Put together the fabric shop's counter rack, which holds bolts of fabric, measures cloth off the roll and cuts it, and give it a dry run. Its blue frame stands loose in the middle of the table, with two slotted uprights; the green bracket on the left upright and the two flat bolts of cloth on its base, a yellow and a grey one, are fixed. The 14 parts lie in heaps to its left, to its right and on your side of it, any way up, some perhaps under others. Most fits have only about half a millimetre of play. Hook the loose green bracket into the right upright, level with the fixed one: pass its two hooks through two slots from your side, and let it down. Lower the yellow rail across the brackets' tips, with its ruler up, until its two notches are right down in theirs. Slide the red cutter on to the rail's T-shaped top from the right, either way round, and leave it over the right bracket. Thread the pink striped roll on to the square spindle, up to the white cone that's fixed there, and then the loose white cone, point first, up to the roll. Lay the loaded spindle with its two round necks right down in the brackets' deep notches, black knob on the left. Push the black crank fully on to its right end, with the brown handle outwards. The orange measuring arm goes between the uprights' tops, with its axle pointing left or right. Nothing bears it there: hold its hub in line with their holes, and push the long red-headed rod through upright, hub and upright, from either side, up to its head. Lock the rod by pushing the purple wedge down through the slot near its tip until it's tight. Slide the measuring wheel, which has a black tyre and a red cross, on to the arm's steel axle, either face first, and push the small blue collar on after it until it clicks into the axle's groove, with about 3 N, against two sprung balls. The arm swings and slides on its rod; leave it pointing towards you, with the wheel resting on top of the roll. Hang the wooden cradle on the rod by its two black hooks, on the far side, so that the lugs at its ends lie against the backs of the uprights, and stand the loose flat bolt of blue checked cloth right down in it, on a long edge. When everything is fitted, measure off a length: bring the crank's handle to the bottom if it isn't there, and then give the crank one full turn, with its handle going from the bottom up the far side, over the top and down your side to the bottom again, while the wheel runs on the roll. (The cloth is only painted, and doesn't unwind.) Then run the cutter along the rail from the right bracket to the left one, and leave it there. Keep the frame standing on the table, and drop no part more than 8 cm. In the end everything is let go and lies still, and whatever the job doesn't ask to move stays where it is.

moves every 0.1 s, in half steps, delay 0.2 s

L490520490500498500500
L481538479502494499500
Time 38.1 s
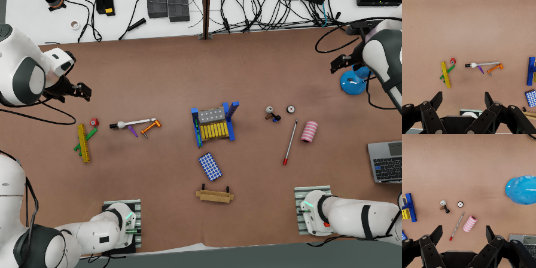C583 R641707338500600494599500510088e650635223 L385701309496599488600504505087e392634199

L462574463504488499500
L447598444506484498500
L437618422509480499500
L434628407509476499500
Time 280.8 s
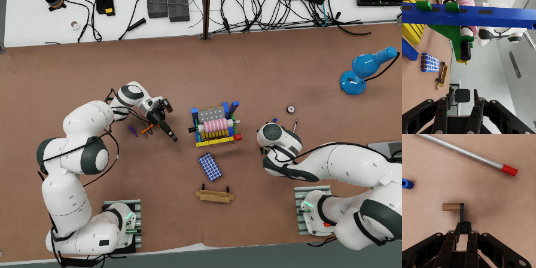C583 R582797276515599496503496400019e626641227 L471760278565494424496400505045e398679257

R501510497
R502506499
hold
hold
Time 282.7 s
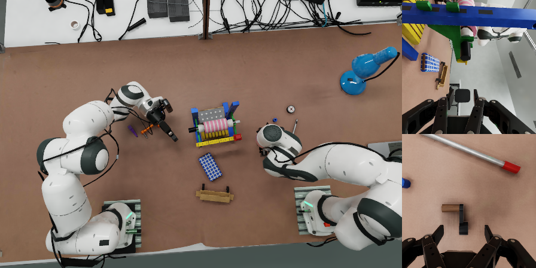C583 R582799276514599497502497400084e625641227 L471760278565494424496400505045e398679257

R498498501
R498496501
R498498501
R498498501
R496480501
R496464501
R494434499
R495410496497498499500
R499418503484474494500
R504434509469452490500
R506462515452434494500
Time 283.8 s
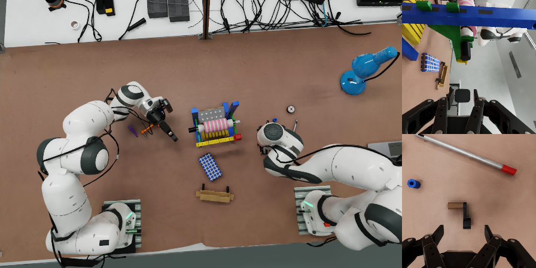C583 R581791277515599498503497400084e628639224 L471760278565494424496400505045e398679257

R503488525441426499500
R500508529434424509500
R495522532429426517500
R490530531429428527500
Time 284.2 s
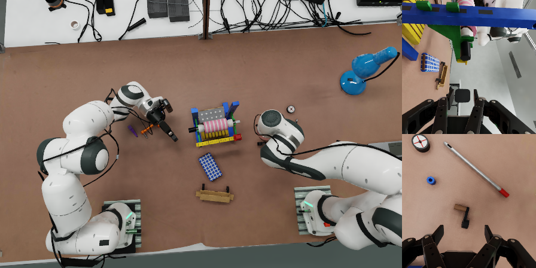C583 R584782280522596486534479408084e630638223 L471760278565494424496400505045e398679257

R486530529427430535500
R482528527430432546500
R480522524431436555500
R478520525434440562500
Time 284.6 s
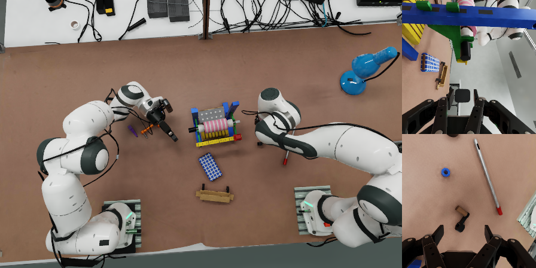C583 R588782285524590464566458438084e628644234 L471760278565494424496400505045e398679257

R477516523437442567500
R475516524442446574500
R471516522445450579500
R470522509455462569500
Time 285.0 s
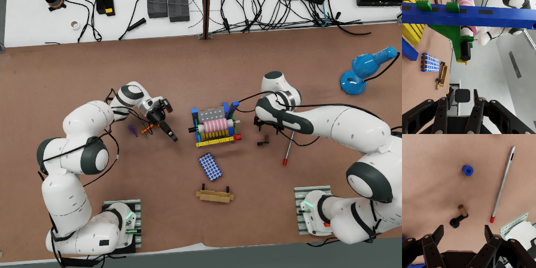C583 R589783289517582445591465476084e628652246 L471760278565494424496400505045e398679257

R471530496463474559500
R469536480475486541500
R467536467482494527500
R465524470488498518500
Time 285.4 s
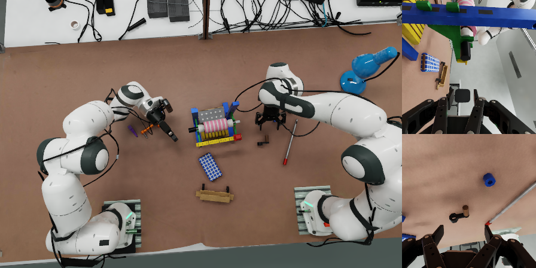C583 R590785291508573433599489500084e631659256 L471760278565494424496400505045e398679257

R465514478491500516500
R470510484493502515500
R475508488493502515500
R476508490493502515500
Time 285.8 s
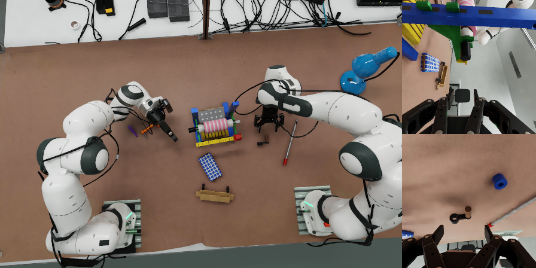C583 R589788289507571430600493503084e631662258 L471760278565494424496400505045e398679257

R476508490493502515500
R482510491493502512500
R489510495496502508500
R494508499
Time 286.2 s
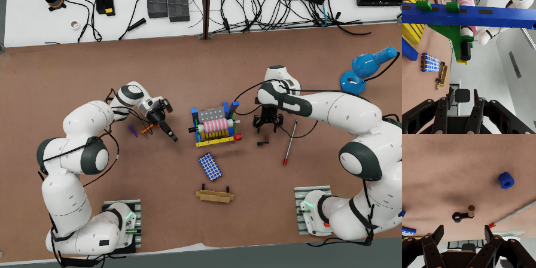C583 R587788288505570429600496503084e631662258 L471760278565494424496400505045e398679257

R497504502
R498500504
R498498504
R498496504
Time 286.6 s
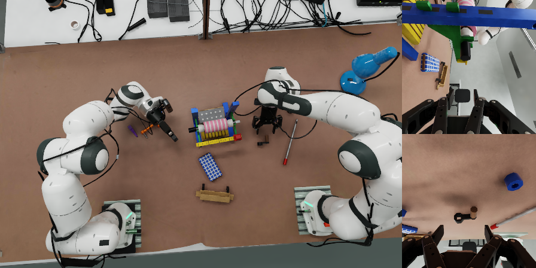C583 R586789287502569428600499503084e631663259 L471760278565494424496400505045e398679257

R498498504
R498498501
hold
hold
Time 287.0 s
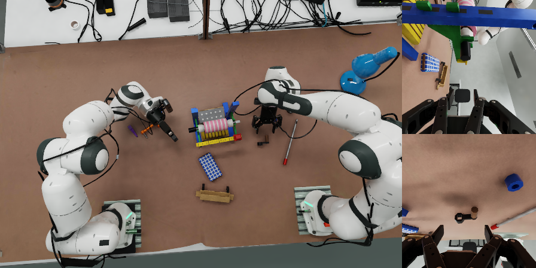C583 R586789287502569428600500503084e631663259 L471760278565494424496400505045e398679257

hold
R503512486
R504524473503500498500
R503538459
R506548445
R506546442
R505540448
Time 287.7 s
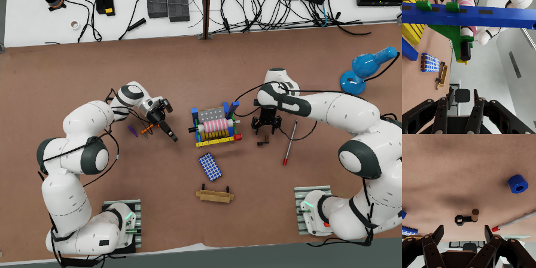C583 R586791286502570428600500502084e631663259 L471760278565494424496400505045e398679257

R505532458
R503524466
R504518473
R503516476
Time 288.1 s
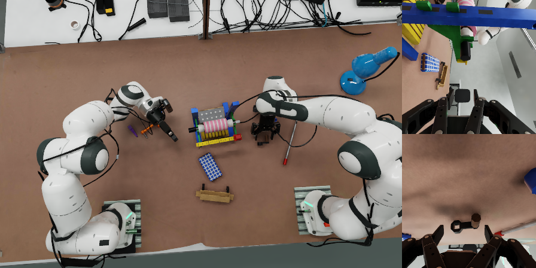C583 R586798279502570428600499502084e630663259 L471760278565494424496400505045e398679257

R502512482
R501508484
R501506487
R502504489
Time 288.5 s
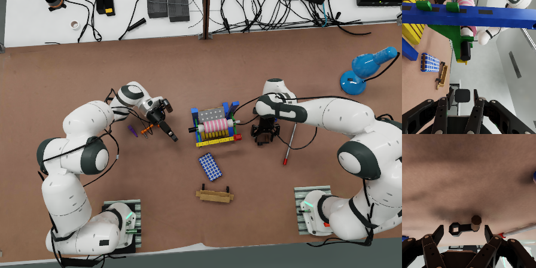C583 R586800277502570429600499502084e630663259 L471760278565494424496400505045e398679257

R502504489
R502504489
R503504491
R503500493
R503498498
R506496501
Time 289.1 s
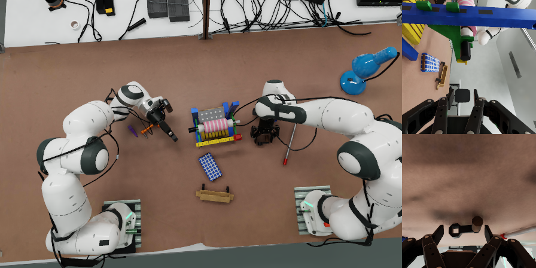C583 R586801276502570429600499502084e630663258 L471760278565494424496400505045e398679257

R504494502
R504494502
R503494501
R502494499
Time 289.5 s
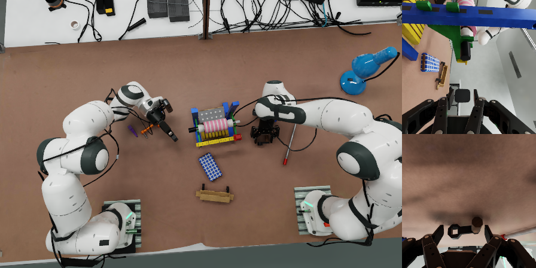C583 R586801276502570429600499503084e629663258 L471760278565494424496400505045e398679257

R501496497
hold
hold
hold
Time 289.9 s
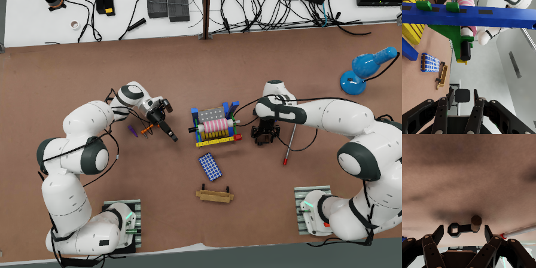C583 R586800276502570429600499503084e630662258 L471760278565494424496400505045e398679257

hold
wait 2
R498500501501500502460
R498500501501498502460
R498500501501498502460
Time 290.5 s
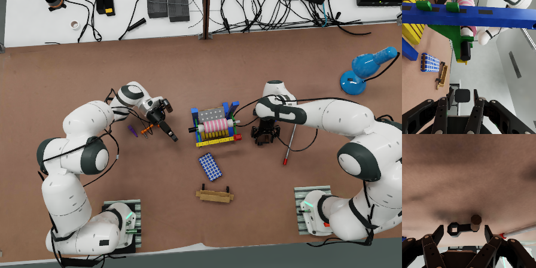C583 R587800276503570429600499503084e630662258 L471760278565494424496400505045e398679257

R500500500500500500460
R500500500500500500460
R500500500500500500460
R500500500500500500460
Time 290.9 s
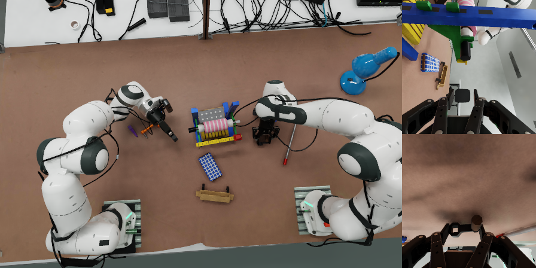C583 R586800276502571429600500503064e630662258 L471760278565494424496400505045e398679257

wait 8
R500482500 L503478501506502501500
R502466499 L504458499510502500500
R500438507498500504490 L511420502521506498500
R499416513496502505490 L514388503529510500500
R491406547486508522490 L519356504542514498500
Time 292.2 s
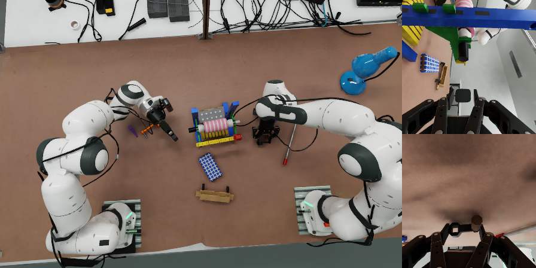C583 R586800276502571429600500503064e630662257 L472759278565495424496400504045e398679257

R483406582477514537490 L521338505552518498500
R475412626472524558490 L523332509561522497500
R468422658467532571490 L522336514568528497500
R463436669469540582490 L524348525576534494500
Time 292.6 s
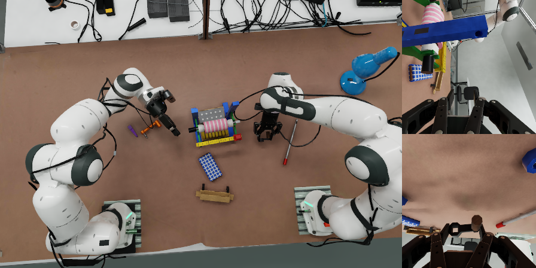C583 R584788279496569428600507501064e632657255 L476741281562504422492401489045e398668250

R456448666472546587490 L526358538581540491500
R451458648484550586490 L533386555586546487500
R450458629493554585490 L537408569586550484500
R451456602504560580490 L548448584585554483500
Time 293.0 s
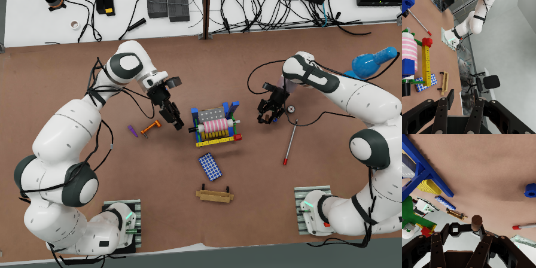C583 R579773304453549427585546476064e644667264 L482711285551534421484413453045e402656239

R452454582511564573490 L554476594584556481500
R457462551522572560490 L564520604580560479500
R461468522528576551490 L573550610577562479500
R469474487533580538490 L582588613576562480500
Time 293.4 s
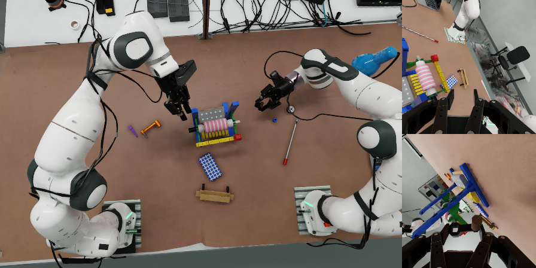C583 R572767321417523450548576456064e655672269 L490699294537563432463443427045e410658240

R476476461538582527490 L591610612575562478500
R481480438541582513490 L596628604573562479500
R486484423540580502490 L590634593571562483500
R489488413538576491490 L584638580567560485500
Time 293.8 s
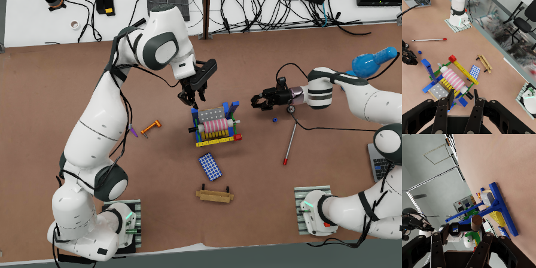C583 R565765324400506493508591459064e661665263 L502710308527582450436477427045e421669245

R492488411537572487490 L575642567564558490500
R491488416534562482490 L561634553557552495500
R491486424531556481490 L550626541551548497500
R477478445524540486490 L535604530540540499500
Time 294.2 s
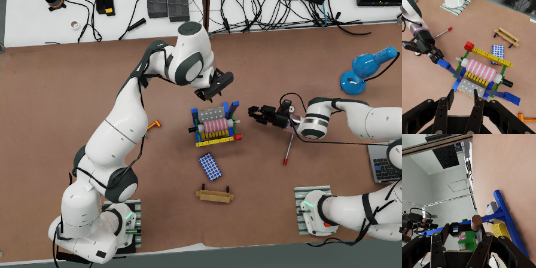C583 R562766312407506536497597476064e659654254 L519730320526592473418507444045e428672244

R465472463520526494490 L523588523534534501500
R454468486514512500490e478494493 L512568518527526504500
R446464503511506505490 L507554517522522504500
R457464515507504507490 L501536512517516503500
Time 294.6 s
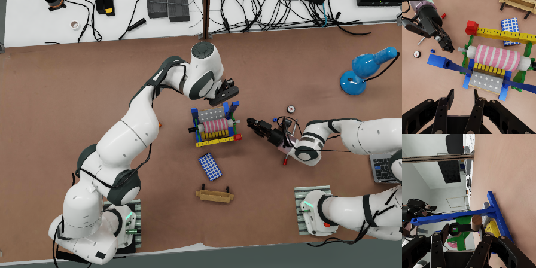C583 R560769301417512555504599485064e654649249 L527745324526595486410519460045e430673242

R468468520506502508490 L495522511512512504500
R477470523506502508490 L491512508511510505500
R480472524506502508490 L490508510509508506500
R480472524506502508490 L490506510509508506500
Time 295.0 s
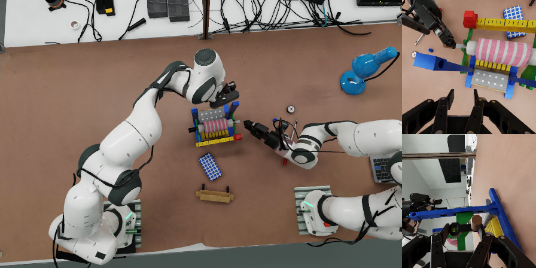C583 R556768299418511556505599487064e653649249 L529750325527596489409521465045e431673242

R481472525506502508490 L488506508509508506500
R481474522505502507490 L493506505508506504500
R484482516503502505490 L496504501504504502500
R490490507 L496502498
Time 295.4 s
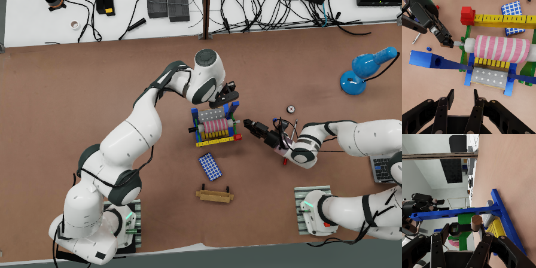C583 R556766300418510556504599488064e653649249 L528751326525596490408521467045e431673242

R496498501 L496498498
L497496499
R502504499 L497496499
R502504499 L497496499
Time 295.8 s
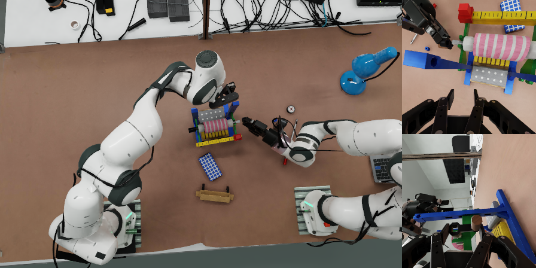C583 R553764302418507557502599490064e652649249 L528752326524597492407521469045e431673242

R502504499 L496498498
R502504499
R502504499
R502504499
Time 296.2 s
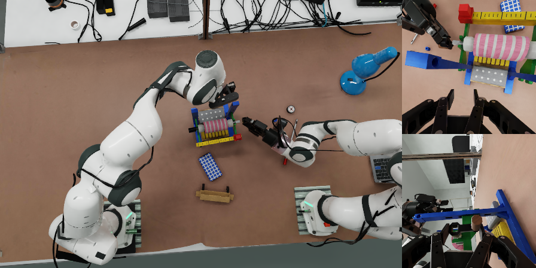C583 R554764302418507557502599490064e652649249 L528751326524597492407521470045e431672242

hold
hold
hold
hold
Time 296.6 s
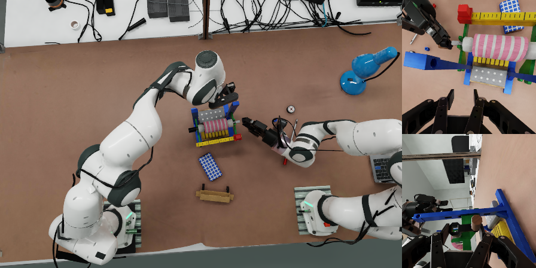C583 R553764302418508557502599489064e652649249 L527751326524597492407520470045e430672242

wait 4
R498498497501498502490
R495498493
R493500493
R487502492
R484502491
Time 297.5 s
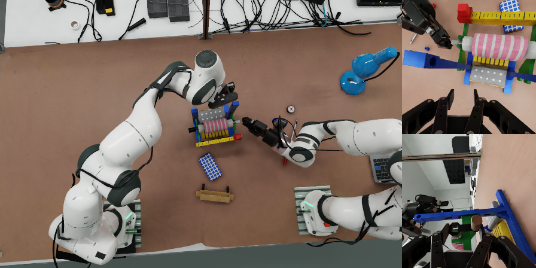C583 R554764302418507557501599490064e652649250 L527751326524597492407520469045e430672242

R483500492
R485500496
R486500500
R487500502e510508510
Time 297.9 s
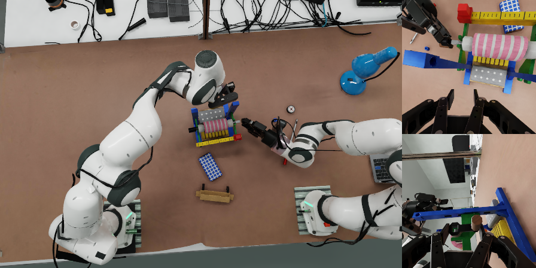C583 R552764301418507557501599490064e652650250 L527751326524597492407520469044e430672242

R488500501e512510511
R488500501
R492498503
R496496508
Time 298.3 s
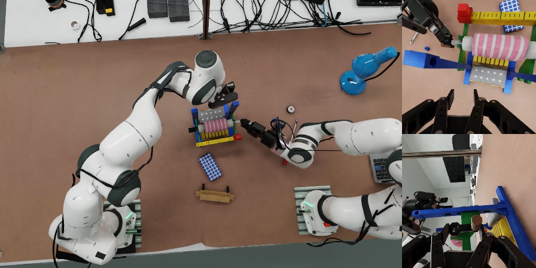C583 R551764300418506556501600490064e652650251 L527751326524597492407520469044e430672242

R497494509
R498496511
R497500509
R497502507
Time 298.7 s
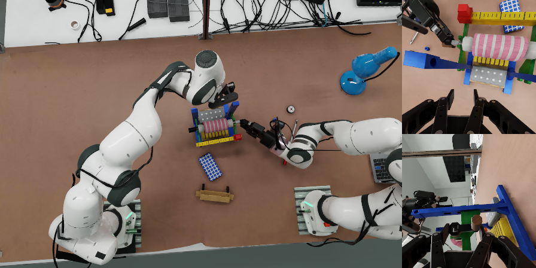C583 R551764300418506556501600490064e652651251 L527751326524597492407520469044e430672242

R496502505e523512513
R495500503e524510510
R497498502
R496498505
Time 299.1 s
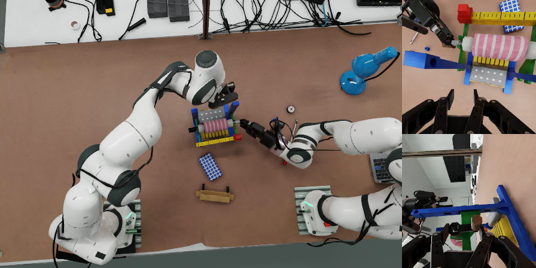C583 R550764300418506557501600491064e652651251 L527751326524597492407520469044e430672242

R495498506
R493500505
R491502504
R491502504
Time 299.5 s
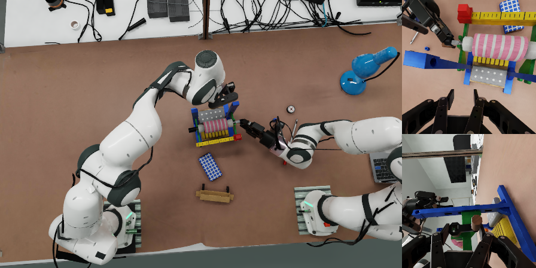C583 R550764300418505557500600491064e654652252 L527751326524597492407520469044e430672242

R488502503e520510511
R488502503e520510511
R488502503
R488502503
R489502502
R488500501
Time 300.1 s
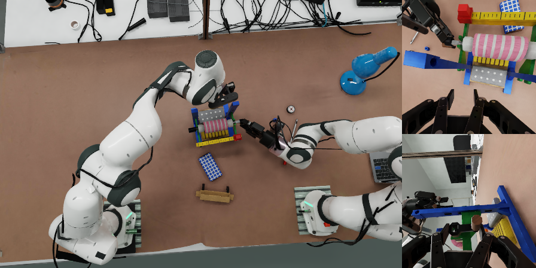C583 R550764300418506557500600491064e655652253 L527751326524597492407520469044e430672242

R492500498
hold
hold
R507500500
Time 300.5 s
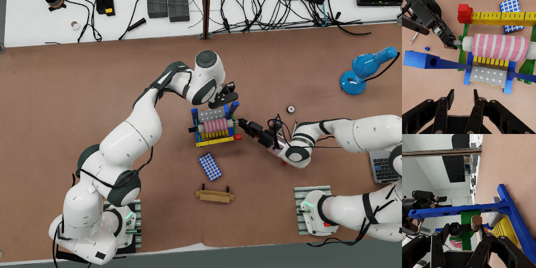C583 R548764300418507557501599490064e656653254 L527751326524597492407520469044e430672242

R507500500
R507500500
R507498500
R506498498
R504498499
R504498499
R503498498
R498498497
R491498497
R485498496
R477498494499500498490
R472498495
R471500496e498508508
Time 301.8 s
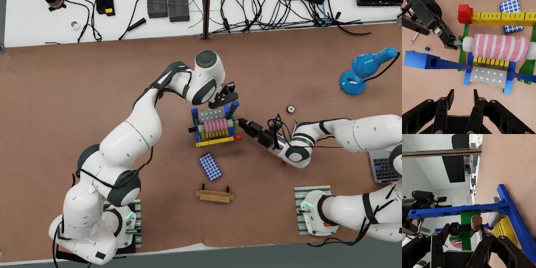C583 R548764301418507557501599490064e656653254 L527751326524597492407520469044e430672242

R471500496e500510510
R471500496
R472500498
R474502498
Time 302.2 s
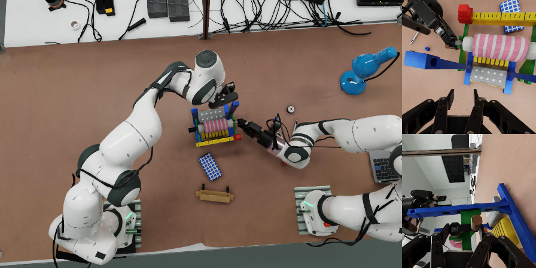C583 R547764300418508557502599490064e656653254 L527751326524597492407520469044e430672242

R476502497
R479502497
R479502497
R479502497
